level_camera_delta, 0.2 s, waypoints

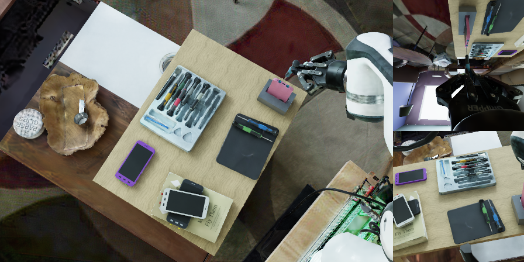R 271 1140 445, -62 68 39, -55 -2 -83, 11. Camera 1643, 0 97 24, 100 0 0

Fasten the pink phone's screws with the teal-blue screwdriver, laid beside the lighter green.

R509503486498503498490
